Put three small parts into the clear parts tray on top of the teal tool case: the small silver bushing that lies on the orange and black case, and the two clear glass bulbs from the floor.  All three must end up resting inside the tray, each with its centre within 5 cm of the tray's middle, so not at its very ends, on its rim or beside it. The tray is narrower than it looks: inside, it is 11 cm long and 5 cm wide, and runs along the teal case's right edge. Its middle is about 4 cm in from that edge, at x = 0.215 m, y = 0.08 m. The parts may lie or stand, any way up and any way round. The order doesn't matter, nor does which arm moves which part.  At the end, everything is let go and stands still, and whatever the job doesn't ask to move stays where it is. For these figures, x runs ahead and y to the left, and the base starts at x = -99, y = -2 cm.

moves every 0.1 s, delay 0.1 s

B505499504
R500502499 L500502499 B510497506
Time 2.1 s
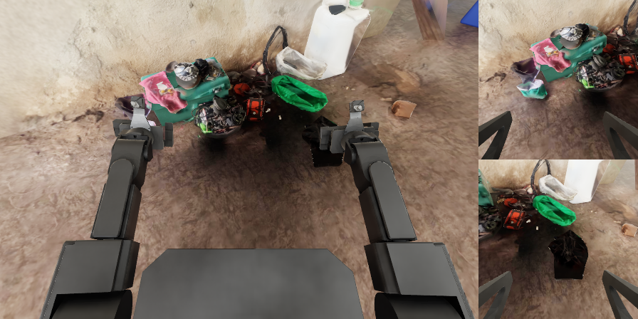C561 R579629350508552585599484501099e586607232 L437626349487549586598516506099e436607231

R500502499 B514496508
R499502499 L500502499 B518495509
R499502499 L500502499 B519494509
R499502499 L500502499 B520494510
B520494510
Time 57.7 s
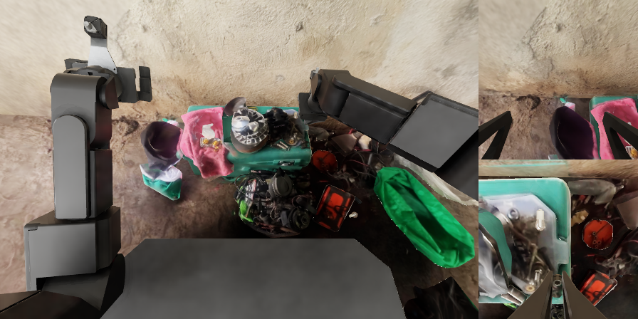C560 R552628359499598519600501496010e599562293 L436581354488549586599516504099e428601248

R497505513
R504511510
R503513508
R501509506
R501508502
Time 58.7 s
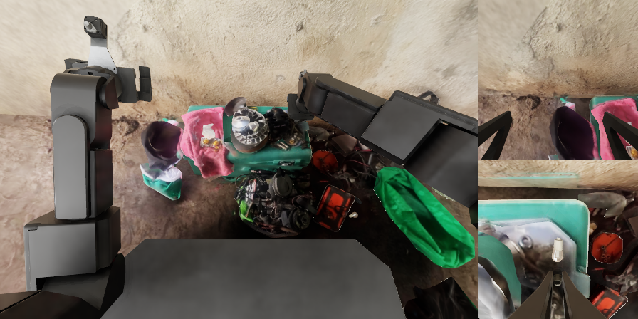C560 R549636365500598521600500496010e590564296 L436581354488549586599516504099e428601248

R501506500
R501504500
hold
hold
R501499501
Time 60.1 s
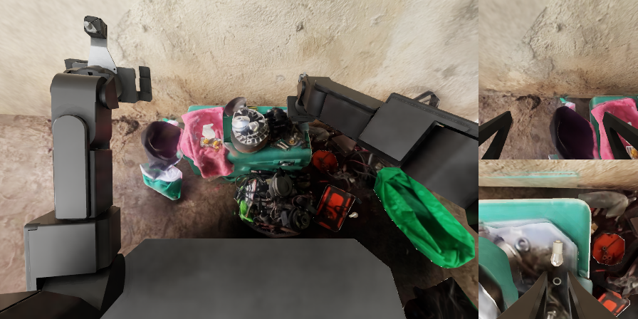C560 R549637366501598521600500496021e589565296 L436581354488549586599516504099e428601248

hold
R500494500
R500489500
R500473500
R503460499
R516464493503504501500
R525478484503509501500
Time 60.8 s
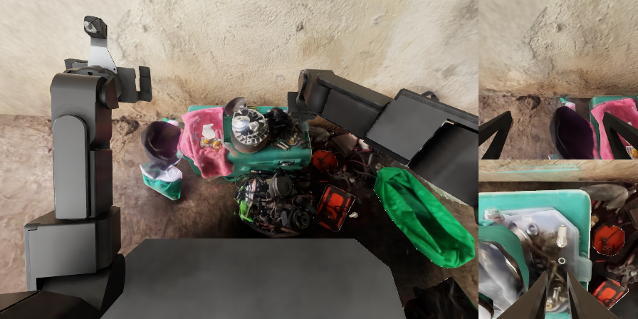C560 R550627363500598520600502491021e594564294 L436581354488549586599516504099e428601248

R523492475500509502500
R521501470499509503500
R522499472500510504500
R525498472500510504500
R527498471500510503506
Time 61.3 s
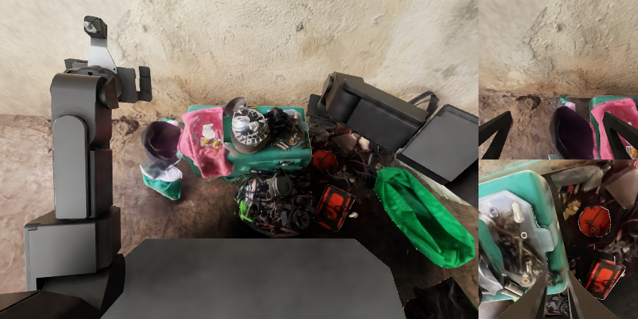C560 R562627350499598519596506471021e606566285 L436581354488549586599516504099e428601248

R525498471500511503506
R523499472500511503500
R524501472500510503500
R525502472500511503500
R526503472499511503500
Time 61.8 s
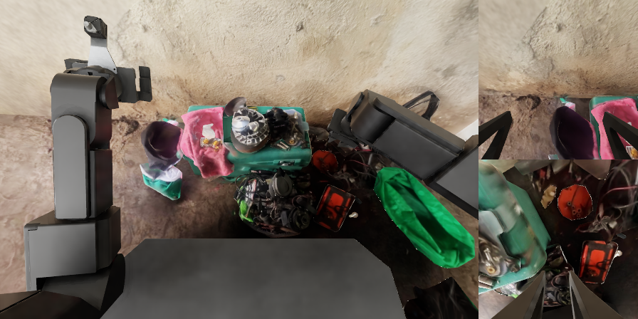C560 R573629336498598518586511451026e615570271 L436581354488549586599516504099e428601248

R524505473499511504506
R525506474500511503506
R525507473500511502500
R525509473500512503500e507513462
R524510475500512503500e504514462
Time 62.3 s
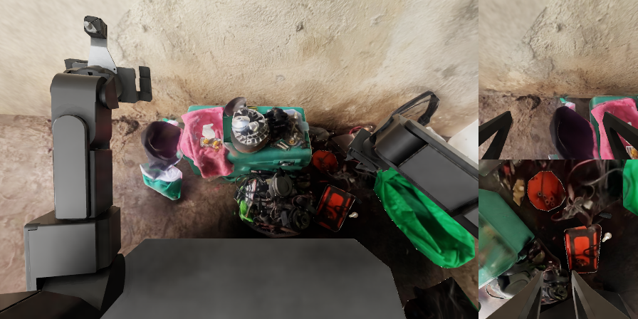C560 R584634322494599516573515433031e621576254 L436581354488549586599516504099e428601248

R524512475499512502500
R522512477500511503505
R521512477500511503505
R520515475499512503500
R516516477500511504500
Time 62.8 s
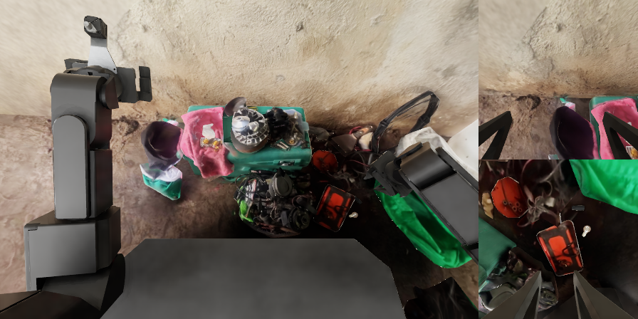C560 R596641311494599516558516420035e621581238 L436581354488549586599516504099e428601248

R518517476499511504500
R521519474498512503500
R514512485499508502500e493507481
R509517488499507502500
R510525489500508502500
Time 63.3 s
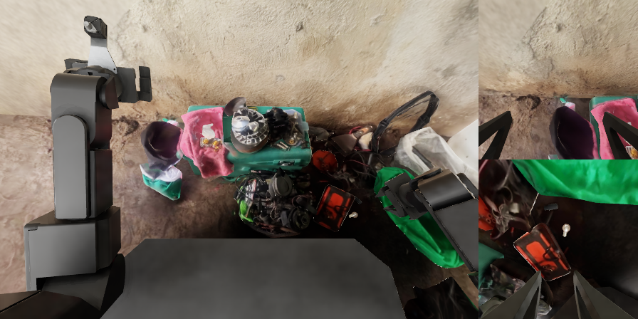C560 R604649301491598516542518411035e618586225 L436581354488549586599516504099e428601248

R511526485498509502500
R505528490497505501500
R500524501
R498523502
R498517505
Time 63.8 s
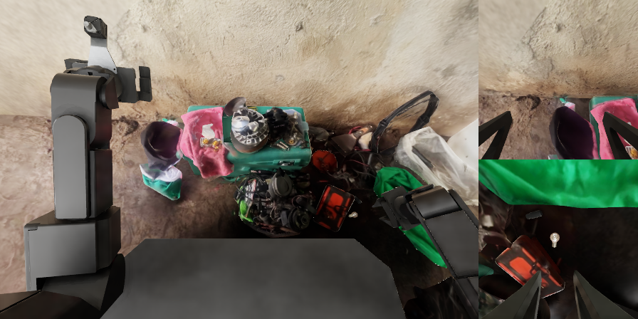C560 R607663297491598515535518408035e612591221 L436581354488549586599516504099e428601248

R499511506
R499509505
R498508505
R497507505
R497506505
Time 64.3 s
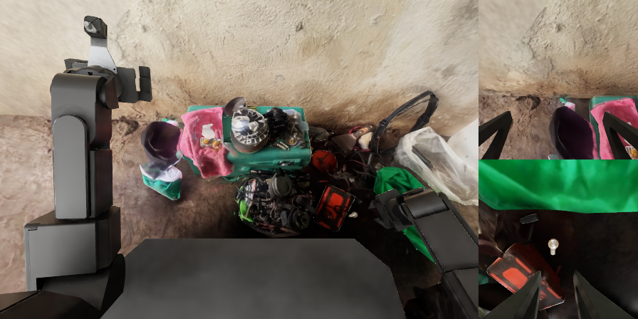C560 R607668297491598515534518408035e610592223 L436581354488549586599516504099e428601248

R498506505
R498506505
R497505505
R497502505
R497500505
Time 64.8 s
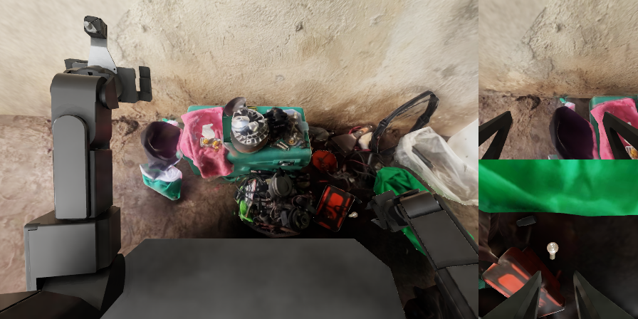C560 R607671298491598515534517407035e609593224 L436581354488549586599516504099e428601248

R498499505
R498498505
R497498505
R497498505
R497498505
R497498505
R497498505
R498498504
R498499502
hold
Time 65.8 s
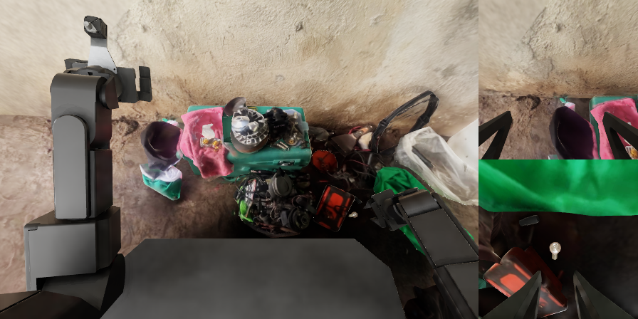C560 R606671299491598516534518408035e608594225 L436581354488549586599516504099e428601248

hold
R497505503500503501500
R496511504500505501500
R495519505499507502500
R498523503499507502500
R502515501499505501500
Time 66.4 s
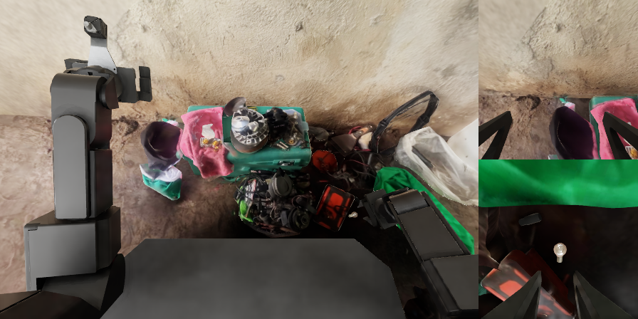C560 R603676301491598516530518406035e604596228 L436581354488549586599516504099e428601248

R503514498498503501500
R504515500
R502512500
R500510498
R501510499
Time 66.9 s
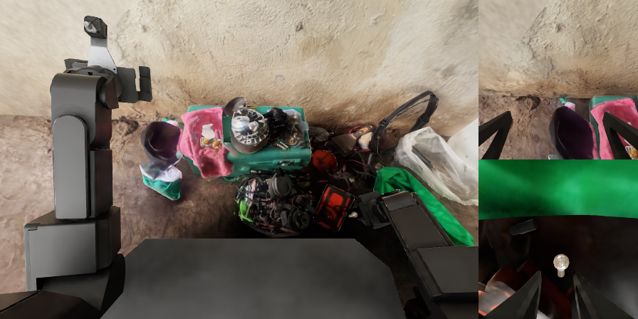C560 R603683302491598516528518406035e601598232 L436581354488549586599516504099e428601248

R502509499
R501508499
R501508499
R501508499
R501507499
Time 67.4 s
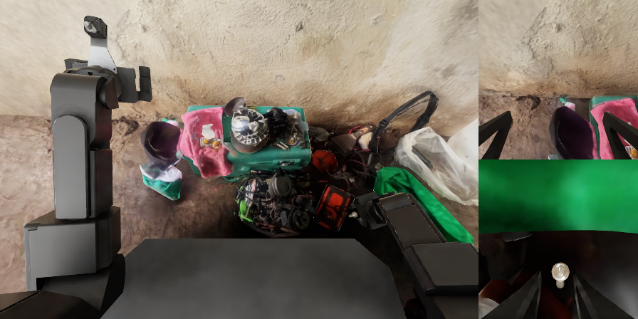C560 R603687303491598516528518406035e600598234 L436581354488549586599516504099e428601248

R501507499
R501505499
R501502499
hold
hold
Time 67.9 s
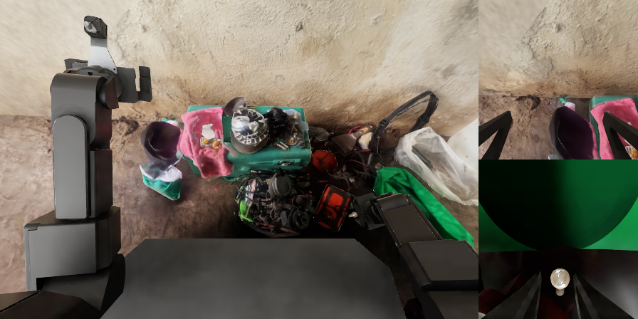C560 R603688303491598515527517405035e599598235 L436581354488549586599516504099e428601248

hold
R501501499500502500495
R501501499500501500495
R500501500500501500492
R501500499500501500492
R500500500500500501492
R501500500500500501492
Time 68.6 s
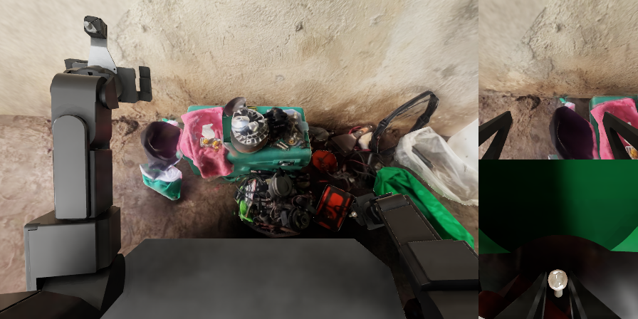C560 R603689303491598515527517405022e599598235 L436581354488549586599516504099e428601248

R502500499500501500492
R502500499500501500492
R501500499500501500495
R501500499500501500506
R501497499
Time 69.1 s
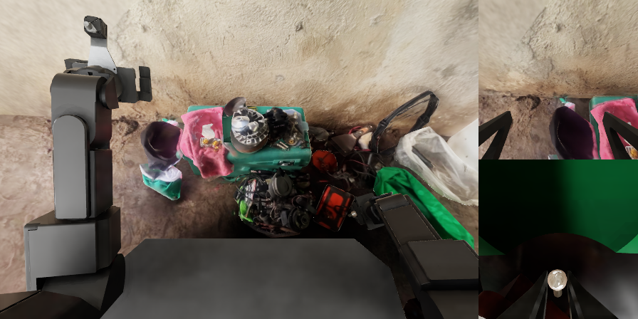C560 R603689303491598516527517405021e599598235 L436581354488549586599516504099e428601248

R502495498
R503492497
R505488497
R507483493
R511477492
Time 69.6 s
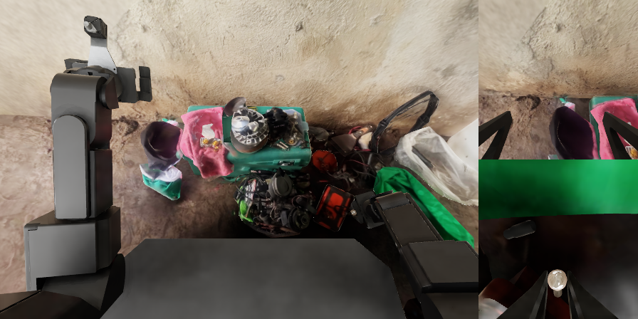C560 R601686303490598515526517405021e600598233 L436581354488549586599516504099e428601248

R515466494
R515459495
R513448496503499499500
R511440496503499499500
R504441507503493497500
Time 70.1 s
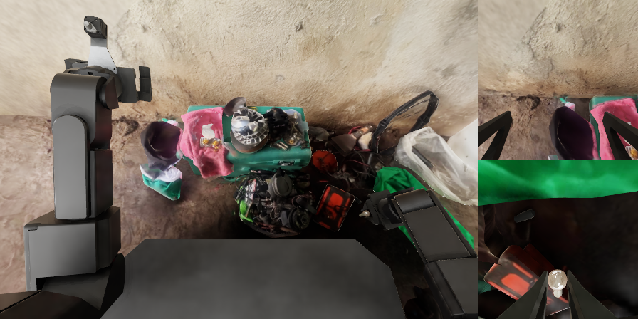C560 R604666297489599513525515404021e607594227 L436581354488549586599516504099e428601248

R494446517503487496500
R482456527502481496500
R476460535502479496500
R476463536501479495500
R477466534501479495500
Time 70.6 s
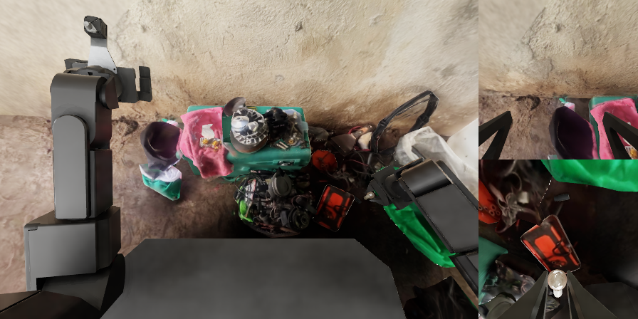C560 R594646309489599511551515415021e617584238 L436581354488549586599516504099e428601248

R478468531500479495500
R478469531500480495500
R481474528500482495500e500480541
R483480525500484495500e496483535
R484489518499488497500
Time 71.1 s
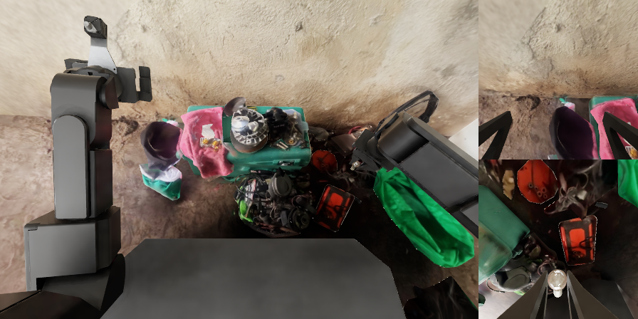C560 R582631325492599508577511437021e619574261 L436581354488549586599516504099e428601248

R481492519499488497500
R478492522499487497500
R479492522499487497500
R480494522499488497500e488482532
R480498522499488497500e485481533
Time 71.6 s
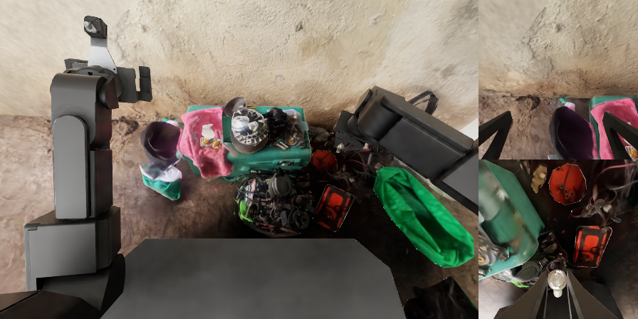C560 R572627335493600505589508454020e615568275 L436581354488549586599516504099e428601248

R481497522499488496500
R479499522499488497500
R478502523498487497500
R480502522498489496500
R480501524499489496500
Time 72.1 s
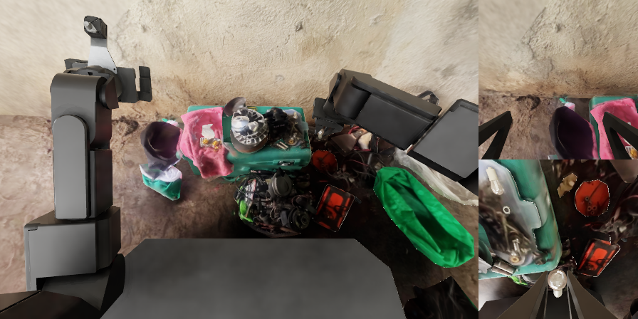C560 R558625348497600502598504479020e604560290 L436581354488549586599516504099e428601248

R480503523499488497500e474483526
R482505522499490497500e474483524
R494502514500495496500
R500511507500499497500
R502519503499498498500
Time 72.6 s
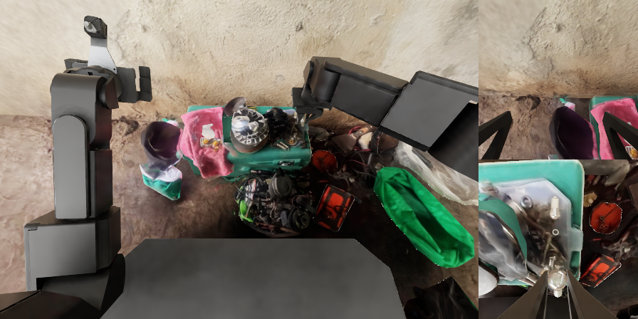C560 R549626357499600502600502494020e594555299 L436581354488549586599516504099e428601248

R500520502
R499515498499499498500
R501515495e496501502
R503515495e497501501
R504513497
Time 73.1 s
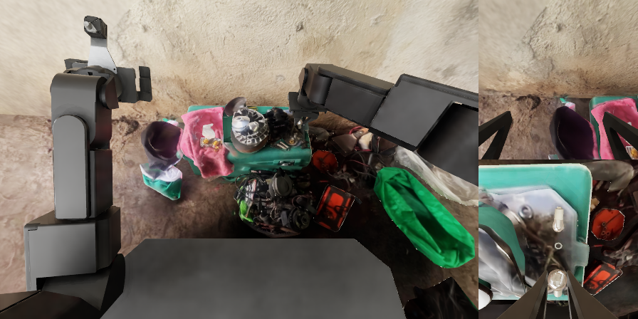C560 R549632358500600501600500496020e591556300 L436581354488549586599516504099e428601248

R502511498
R501510497
R500511496
R501513495
R501511495
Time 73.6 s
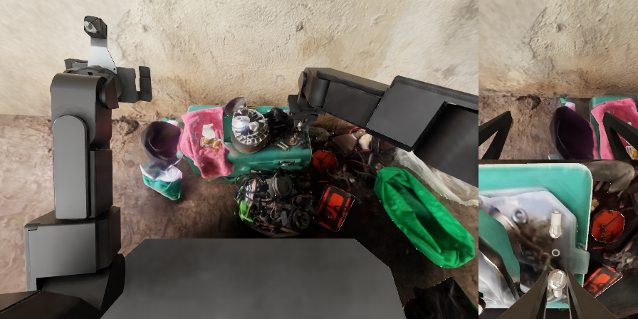C560 R549635359501600502600500496020e589557301 L436581354488549586599516504099e428601248

R501507495
R501505496
R500505496
R500505496
R500505496
R500505496
R501505496
R501504496
R501502498
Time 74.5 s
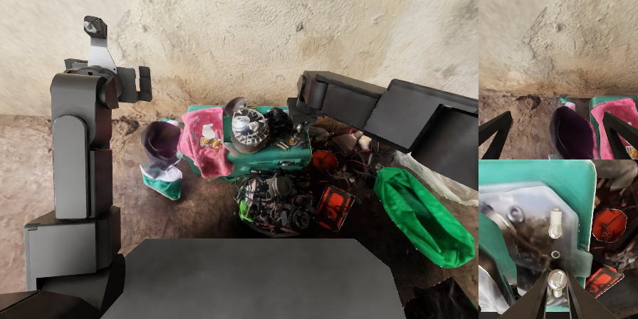C560 R549636358501600501600499496020e589558300 L436581354488549586599516504099e428601248

R501501499
R501501499
R501501499
hold
R501501498
R500501499
R500501499
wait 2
R500500499500500500514
R500500499500500500511
R500500500500500501506
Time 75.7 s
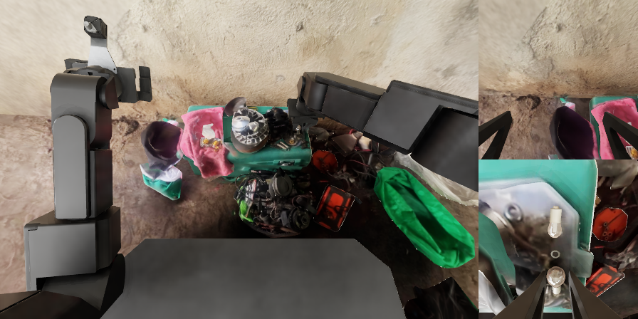C560 R549637358501600501600499496031e589558300 L436581354488549586599516504099e428601248

hold
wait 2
R501495500
R502490500
R500479501
R501469502
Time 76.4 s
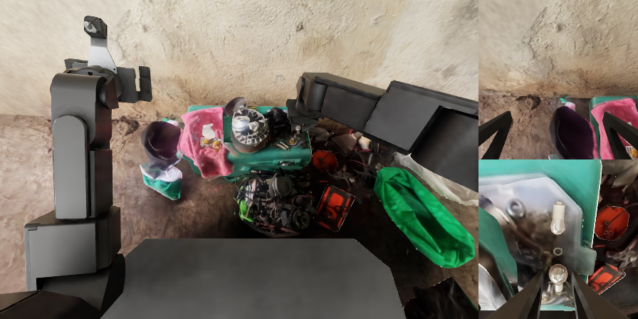C560 R548636356500600499600500496031e591557300 L436581354488549586599516504099e428601248

R504462502506500500507
R504460499511499500507
R503468489515497500516
R503473484517497501512
R500478478515497502517
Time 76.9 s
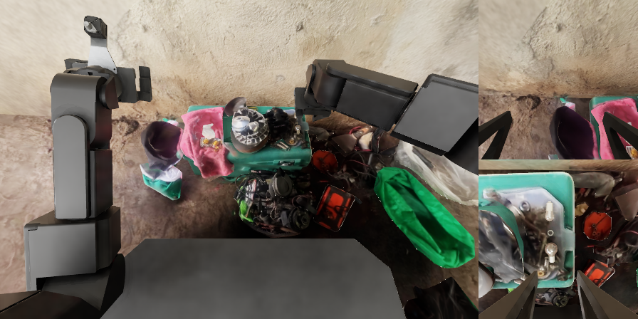C560 R551620354502598518600499494048e600554296 L436581354488549586599516504099e428601248

R501481478515497502512
R498485487509497502507
R498490494503498502500
R499493501
R501495501
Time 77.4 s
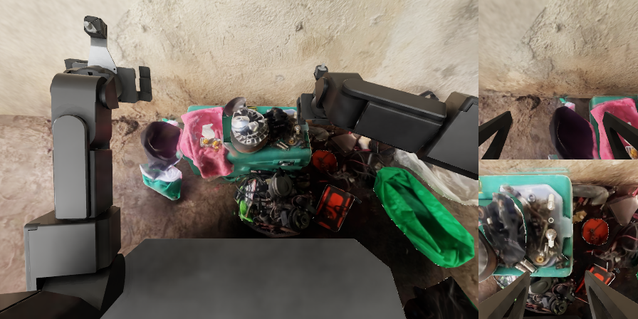C560 R551617348500595530600501497060e607556291 L436581354488549586599516504099e428601248

R502495501
R502496501
R502495501
R502495501
R502496501
R502496501
R502496501
R502496501
R502496501
R502497501
R502498501
R502498501
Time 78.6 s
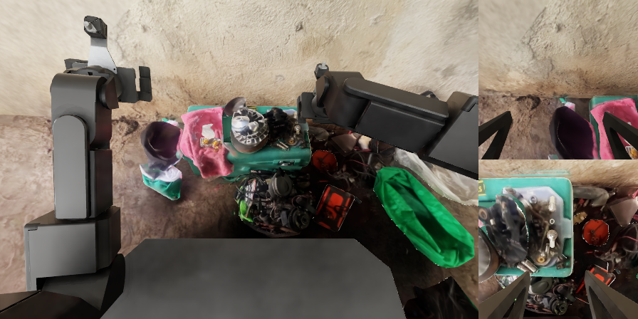C560 R551616349500595531600501497060e608556291 L436581354488549586599516504099e428601248

R501498500
R502498500
R501498501
R501499501
hold
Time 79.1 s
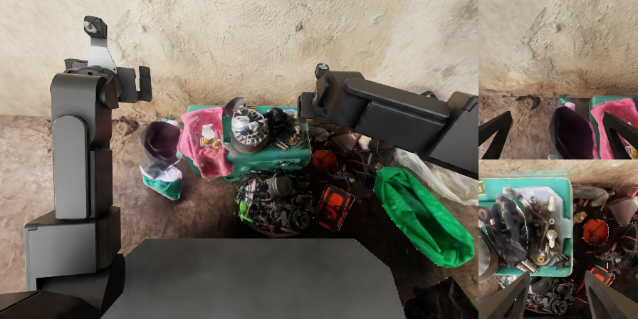C560 R551616348500595531600501497060e608556290 L436581354488549586599516504099e428601248

hold
hold
hold
hold
hold
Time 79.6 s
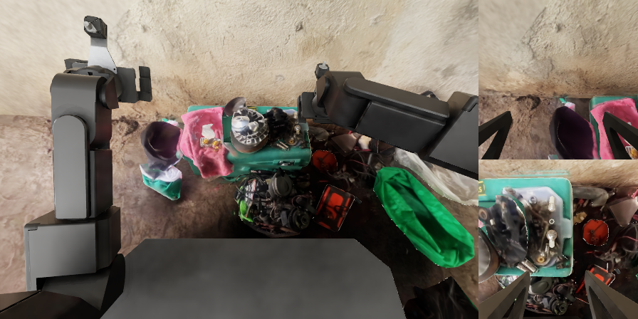C560 R551616349500595531600501497060e608556290 L436581354488549586599516504099e428601248

done
